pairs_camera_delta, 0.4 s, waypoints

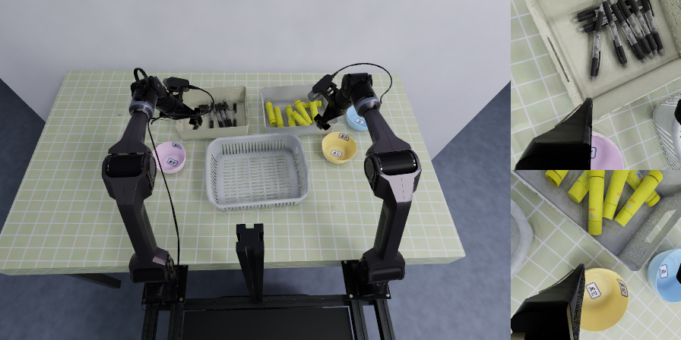R 249 -182 963, -3 18 98, 72 -68 14, 99. L -225 -172 972, 24 18 95, 92 25 -29, 85. Camera 894, -2 -48 -87

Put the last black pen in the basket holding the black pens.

R: position x=+0 y=+0 z=+0 grip=+1 | L: position x=-53 y=+38 z=-33 rotation rx=+0.3 ry=-5.8 rz=+13.6 grip=+15
